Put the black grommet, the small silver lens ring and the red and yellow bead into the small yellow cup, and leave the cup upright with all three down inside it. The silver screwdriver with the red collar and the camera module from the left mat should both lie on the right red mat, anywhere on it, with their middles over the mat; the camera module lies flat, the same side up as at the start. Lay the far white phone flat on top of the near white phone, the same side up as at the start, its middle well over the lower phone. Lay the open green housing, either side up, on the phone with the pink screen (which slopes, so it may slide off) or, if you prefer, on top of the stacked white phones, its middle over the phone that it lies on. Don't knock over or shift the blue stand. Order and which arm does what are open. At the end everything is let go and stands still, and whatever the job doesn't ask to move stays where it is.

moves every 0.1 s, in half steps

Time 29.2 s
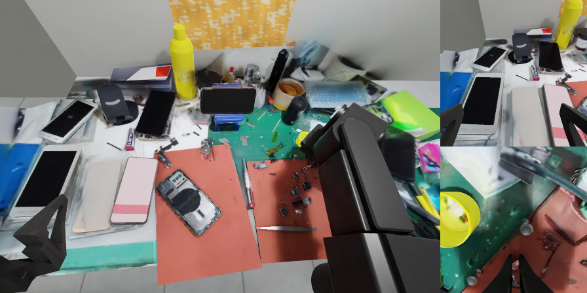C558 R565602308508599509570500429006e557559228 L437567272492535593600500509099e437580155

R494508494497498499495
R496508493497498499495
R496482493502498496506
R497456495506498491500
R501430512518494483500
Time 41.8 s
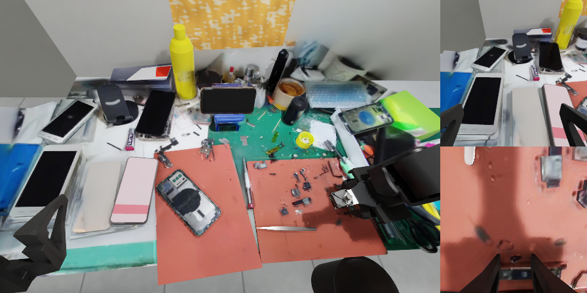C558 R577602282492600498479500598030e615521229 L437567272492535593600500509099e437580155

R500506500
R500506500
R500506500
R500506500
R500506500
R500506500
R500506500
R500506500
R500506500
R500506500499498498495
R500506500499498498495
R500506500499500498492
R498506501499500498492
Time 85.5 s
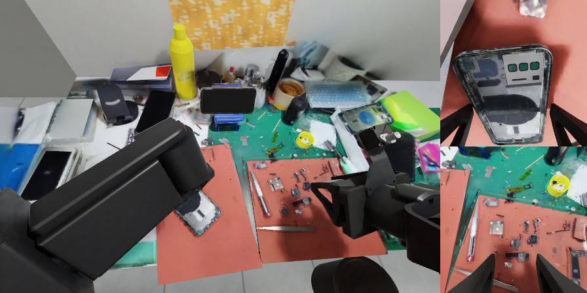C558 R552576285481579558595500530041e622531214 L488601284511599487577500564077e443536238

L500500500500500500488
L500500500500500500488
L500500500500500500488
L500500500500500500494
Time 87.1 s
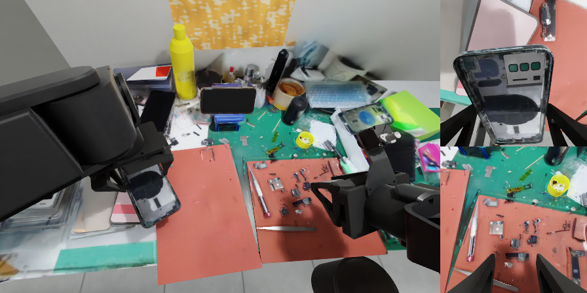C558 R552576285481579558595500530041e622531214 L469583287508599485588500547072e423516242

L442490510501508502500
L440496504500518500500
L418496506501518502500e450452490
L433490508501506502500e463450495
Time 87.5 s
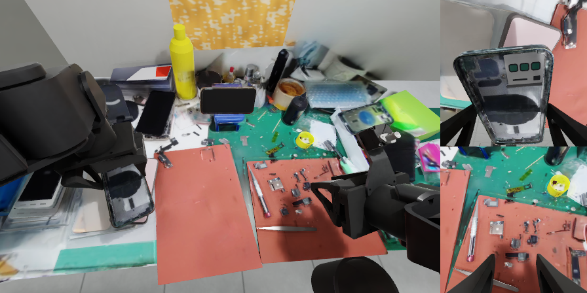C558 R552576285481579558595500530041e622531214 L459583287508598483593499538072e416512240

L432484516504508507500
L437490513501516502500
L415496509499516503500
L421496511502502506500
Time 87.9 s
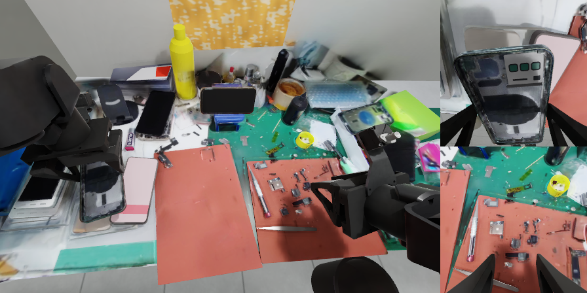C558 R552576285481579558595500530041e622531214 L451583288506598483597498525072e411507238

L425492514501502504500e476464492
L430492513501514502500e478460493
L408488517503514505500
L421492514503502505500
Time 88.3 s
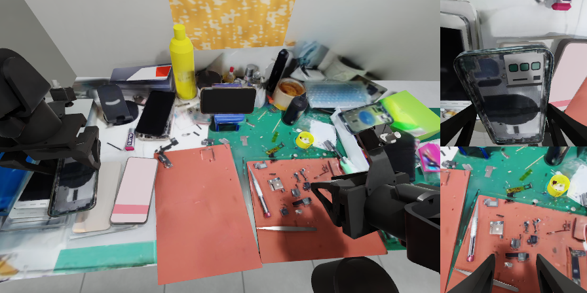C558 R552576285481579558595500530041e622531214 L438582290504598483599499516072e406502236

L425496509501502504500
L428496511501514502500
L418494514502512503500e483472492
L425490509e487470494
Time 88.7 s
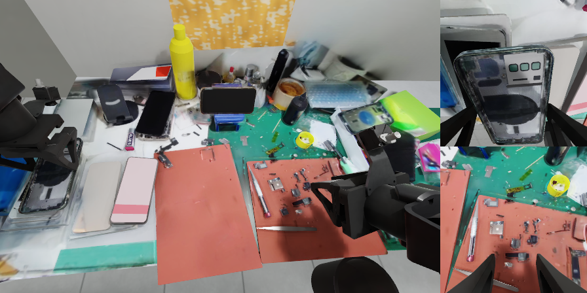C558 R552576285481579558595500530041e622531214 L427583291502598482600499507072e403500235

L442500510502498506500
L461512509501504502500
L462518504499502503500
L469522501
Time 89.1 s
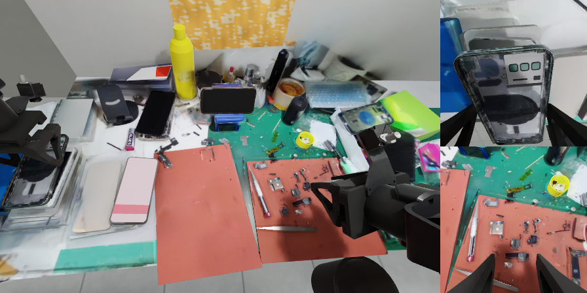C558 R552576285481579558595500530041e622531214 L421584293501599484600500504072e403499234

L484526498
L492524498
L497520499e514498510
L498512501e514490510
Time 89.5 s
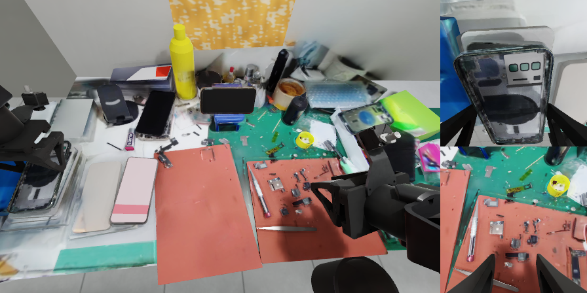C558 R552576285481579558595500530041e622531214 L420589292502599483600499505072e404501235

L494508502
L494498513
L497502509
L497502507
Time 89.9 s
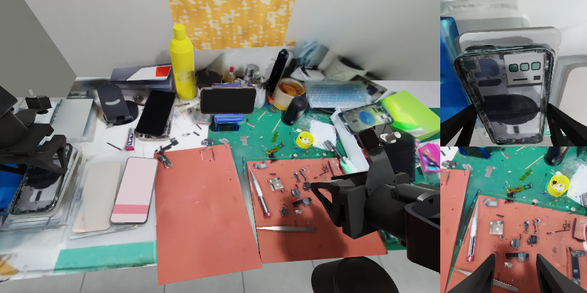C558 R552576285481579558595500530041e622531214 L419591292500599483600501505072e405501236

L498500504
L498498504
hold
hold
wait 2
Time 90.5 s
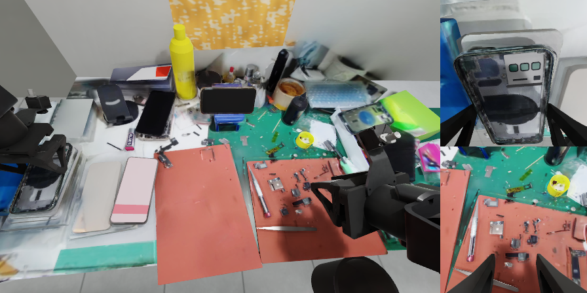C558 R552576285481579558595500530041e622531214 L419591292500599483600501505072e405501236

hold
L501500502499500498525
L501500502499500498525
L500500500500500500517
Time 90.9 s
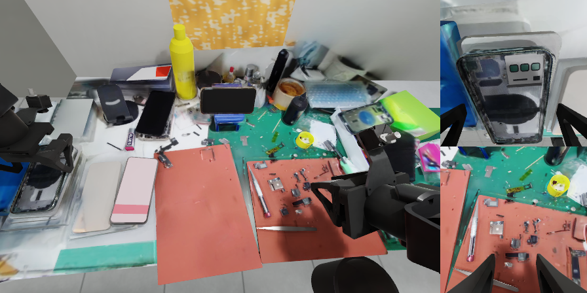C558 R552576285481579558595500530041e622531214 L419591293500599483600501505093e406501236

hold
hold
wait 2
L499476498
L502452499
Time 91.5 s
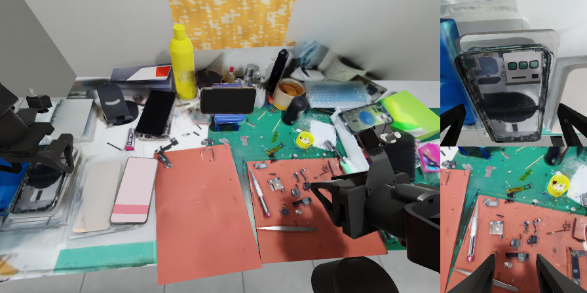C558 R552576285481579558595500530041e622531214 L420589293500598482600501504095e404500235

L500428493512502499500
L496418486522500500500
L501430466528502498500
L511440462535506498500
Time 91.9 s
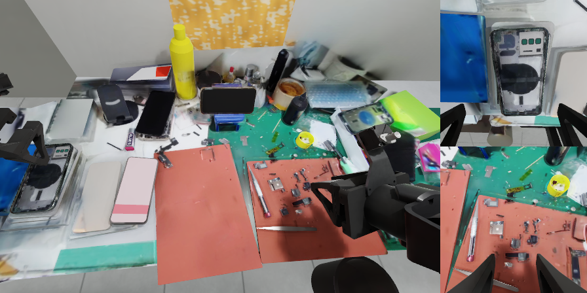C558 R552576285481579558595500530041e622531214 L417577289498600498600502508095e394491228

L523448458531510496500
L522448464527508497500
L516454477523506499500
L515460483521504498500
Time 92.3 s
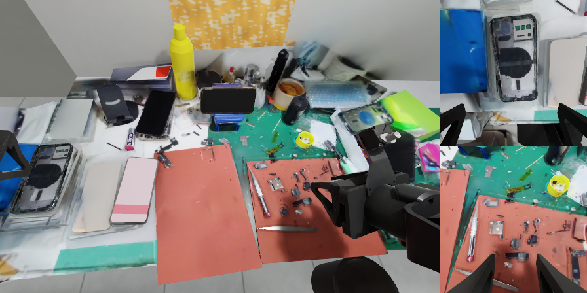C558 R552576285481579558595500530041e622531214 L419570283498599515600502506095e385488218

L511470491515502497500
L507476493511504498500
L501482502507502500500
L499484503
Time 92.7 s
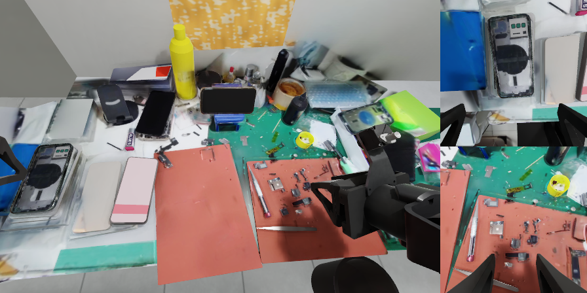C558 R552576285481579558595500530041e622531214 L420569281498598519600501504095e383488215

L499486506
L499486506
L499486506
L499486506
L501490504
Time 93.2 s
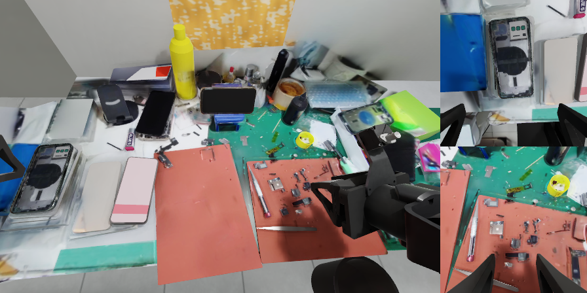C558 R552576285481579558595500530041e622531214 L420567282498598520600501504095e383487215

L499494503
hold
hold
hold
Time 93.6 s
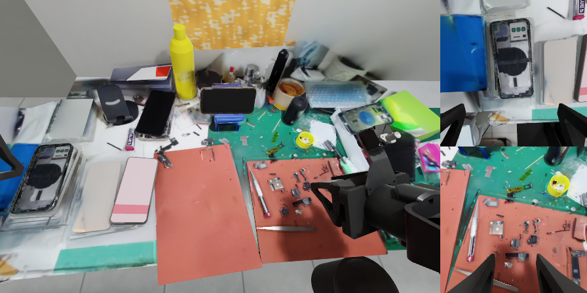C558 R552576285481579558595500530041e622531214 L419567282498598520600501504095e382487215

hold
hold
hold
hold
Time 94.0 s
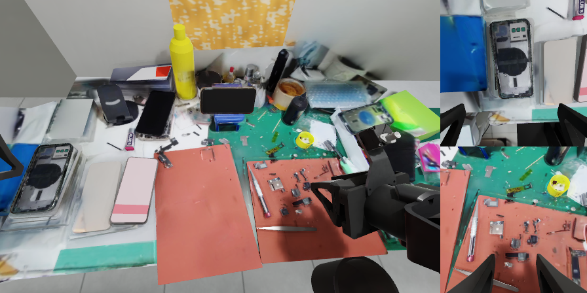C558 R552576285481579558595500530041e622531214 L420567282498598520600501504095e382487215

hold
hold
hold
hold
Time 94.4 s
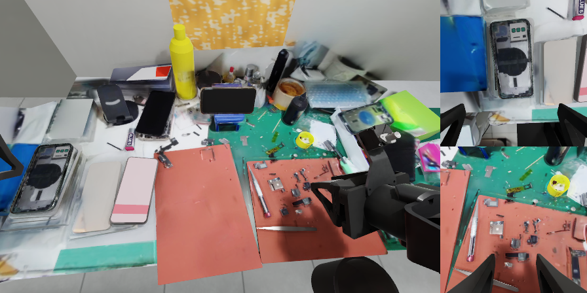C558 R552576285481579558595500530041e622531214 L420567282498598520600501504095e382487215

done
